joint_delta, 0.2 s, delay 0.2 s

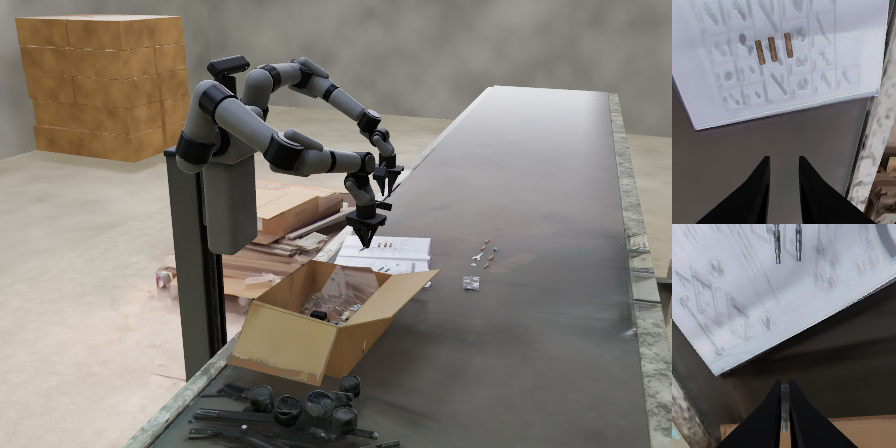R joints -67 10 -77 -88 59 71 -9, 386 55 124, 1 9 -100, 96 -29 -2, 5. L joints -70 84 -82 -103 2 10 -60, 350 392 176, 0 0 -100, -100 -2 0, 18. Camera 903 -1660 839, -32 89 -34, 94 34 0

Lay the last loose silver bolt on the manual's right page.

R521397486597484482506495 L500500500500500500500501
